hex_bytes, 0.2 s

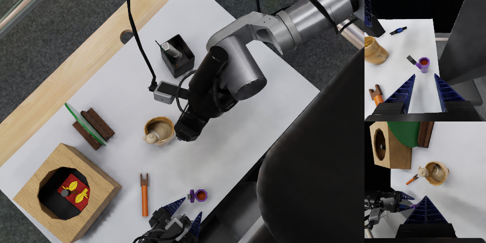R -5 872 106, -41 84 -35, 37 50 78, 0. L 24 952 -64, 55 55 64, 76 0 -65, 54. Camera 995, 0 99 16, 100 0 0

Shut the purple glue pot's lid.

77975C87289079D4FCFFF800800800800800800797
